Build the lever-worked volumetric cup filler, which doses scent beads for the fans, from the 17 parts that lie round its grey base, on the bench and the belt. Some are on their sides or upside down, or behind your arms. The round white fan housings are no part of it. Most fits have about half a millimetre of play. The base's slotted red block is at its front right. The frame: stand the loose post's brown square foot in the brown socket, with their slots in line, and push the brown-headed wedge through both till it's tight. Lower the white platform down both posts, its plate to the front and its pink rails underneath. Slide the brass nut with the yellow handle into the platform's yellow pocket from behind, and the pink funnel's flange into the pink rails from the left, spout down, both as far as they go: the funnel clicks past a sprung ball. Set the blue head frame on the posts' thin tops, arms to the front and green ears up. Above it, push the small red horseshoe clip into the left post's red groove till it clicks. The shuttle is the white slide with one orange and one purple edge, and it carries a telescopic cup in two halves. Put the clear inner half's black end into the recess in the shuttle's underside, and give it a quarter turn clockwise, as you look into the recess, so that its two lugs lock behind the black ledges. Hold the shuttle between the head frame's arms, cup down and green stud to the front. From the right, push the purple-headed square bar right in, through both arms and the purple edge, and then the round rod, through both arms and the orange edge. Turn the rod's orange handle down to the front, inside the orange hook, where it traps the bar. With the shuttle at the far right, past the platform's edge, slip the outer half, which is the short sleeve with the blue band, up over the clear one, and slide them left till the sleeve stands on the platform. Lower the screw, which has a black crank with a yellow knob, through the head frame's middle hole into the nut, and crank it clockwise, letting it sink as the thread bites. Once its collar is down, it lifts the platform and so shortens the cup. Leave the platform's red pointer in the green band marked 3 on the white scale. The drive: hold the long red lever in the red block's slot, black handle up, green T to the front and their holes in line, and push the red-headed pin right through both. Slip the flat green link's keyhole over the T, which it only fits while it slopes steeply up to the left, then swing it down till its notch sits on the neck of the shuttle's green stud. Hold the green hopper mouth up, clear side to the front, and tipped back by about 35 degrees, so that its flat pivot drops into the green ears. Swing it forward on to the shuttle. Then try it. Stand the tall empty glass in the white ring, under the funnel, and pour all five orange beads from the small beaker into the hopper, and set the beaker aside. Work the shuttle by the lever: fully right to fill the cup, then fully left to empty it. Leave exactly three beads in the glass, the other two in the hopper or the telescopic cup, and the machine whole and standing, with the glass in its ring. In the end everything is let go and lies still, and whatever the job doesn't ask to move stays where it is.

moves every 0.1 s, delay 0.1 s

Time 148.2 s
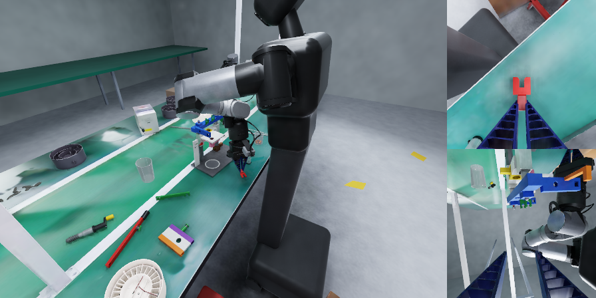C534 R493581503469531410594493466041e575557549 L522652429512594468406500466011e470554411

R483506475500500501500 L497476501500496500490
R482505468 L495472503501496500490
R490503481 L497483502e495479502
R489503481 L496481503500496500490e495475501
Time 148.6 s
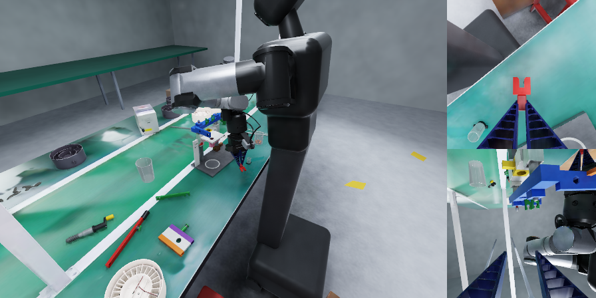C534 R486583494469530410594494466041e571560547 L520643429514594469408501461011e467548408

R483506475 L493473501500493500490
R481506468 L491468504501493500490
R489504481 L495480502500496500490
R489503481e490509491 L494481503501495500490e497476495
